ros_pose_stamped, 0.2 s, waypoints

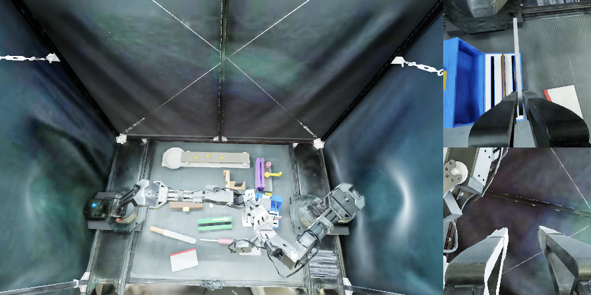R -37 -92 475, 78 50 -39, 29 26 92, 29. L -32 -185 211, -13 -68 -72, -99 12 7, 4. Camera -218 -1 1239, 44 -1 -90, 2 -100 2
right_pose: {position: {x: -0.0372, y: -0.0922, z: 0.4754}, orientation: {x: 0.377, y: 0.743, z: 0.478, w: 0.279}}
right_gripper: {position: 0.0293}
left_pose: {position: {x: -0.0319, y: -0.1852, z: 0.2111}, orientation: {x: 0.625, y: -0.686, z: 0.224, w: 0.298}}
left_gripper: {position: 0.0038}

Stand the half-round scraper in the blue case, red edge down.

right_pose: {position: {x: -0.0271, y: -0.1027, z: 0.4736}, orientation: {x: 0.402, y: 0.759, z: 0.461, w: 0.224}}
right_gripper: {position: 0.0299}
left_pose: {position: {x: -0.0333, y: -0.1916, z: 0.1655}, orientation: {x: 0.611, y: -0.692, z: 0.252, w: 0.288}}
left_gripper: {position: 0.0000}
